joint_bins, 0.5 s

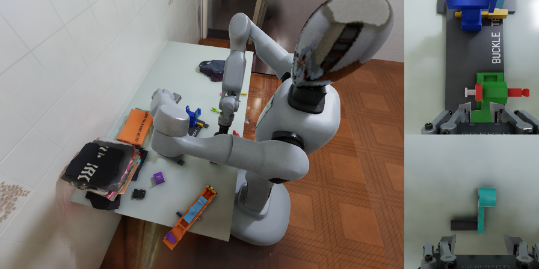R joints 38 65 -113 126 -102 20 -3, 242 1 85, -7 41 -91, -100 -9 3, 61. L joints -42 -72 101 -82 -64 32 45, 499 2 169, -2 -21 -98, -99 11 -1, 24. Camera 134 540 1041, 21 -53 -82, -93 -38 0

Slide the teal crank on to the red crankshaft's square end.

128 130 128 128 129 129 129 156 123 123 137 128 118 122 125 60
